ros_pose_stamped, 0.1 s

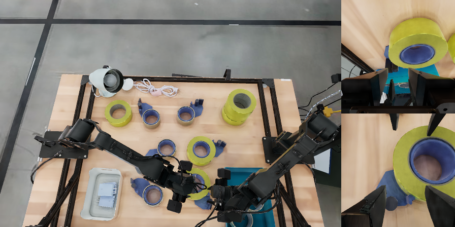R -216 -131 93, 4 59 -81, 100 -7 0, 41. L -201 -49 98, -15 -55 -82, 96 -26 0, 36. Camera -305 20 1040, 42 1 -91, 2 -100 0
right_pose: {position: {x: -0.2158, y: -0.1313, z: 0.0933}, orientation: {x: -0.695, y: -0.649, z: -0.225, w: 0.213}}
right_gripper: {position: 0.0410}
left_pose: {position: {x: -0.2010, y: -0.0489, z: 0.0981}, orientation: {x: 0.759, y: 0.579, z: -0.236, w: 0.182}}
left_gripper: {position: 0.0356}

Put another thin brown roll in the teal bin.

right_pose: {position: {x: -0.1834, y: -0.1115, z: 0.0985}, orientation: {x: -0.685, y: -0.653, z: -0.234, w: 0.222}}
right_gripper: {position: 0.0798}
left_pose: {position: {x: -0.1805, y: -0.0225, z: 0.0996}, orientation: {x: 0.746, y: 0.596, z: -0.232, w: 0.187}}
left_gripper: {position: 0.0360}
